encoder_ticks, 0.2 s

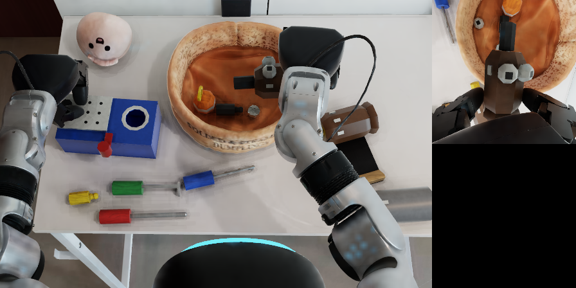R joints -55 -11 34 33 -64 43 30, 430 -77 116, 10 5 -99, 99 11 10, 48, tips -17 56 129, -18 113 126, -50 44 58. L joints -47 47 -39 43 27 -1 -11, 400 252 76, -1 -14 -99, 98 -21 2, 4, tips 6 79 119, 8 89 125, 46 41 54. Camera 1 3 849, 40 4 -92, 3 -100 -3
1417,1917,2435,2429,1324,2535,2386,48,-17,56,129,-18,113,126,-50,44,58,1517,2580,1602,2537,2352,2039,1926,4,6,79,119,8,89,125,46,41,54

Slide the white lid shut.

1417,1917,2435,2429,1324,2535,2386,0,-17,56,129,-18,113,126,-50,44,58,1510,2579,1602,2570,2351,2012,1931,1,6,79,119,8,89,125,46,41,54
